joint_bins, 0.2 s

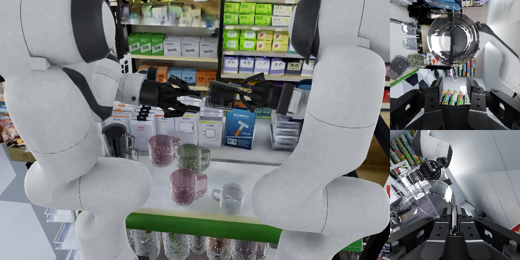R joints 1 7 -14 -140 88 72 108, 443 -58 358, 3 98 21, 49 -20 85, 6. L joints 4 -17 8 -154 -74 90 2, 359 53 346, 0 -99 -15, 1 -15 99, 37. Camera -472 -45 838, 81 10 -58, 12 -99 0

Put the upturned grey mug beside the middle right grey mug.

128 128 128 128 128 129 128 1 124 129 122 129 121 133 124 110
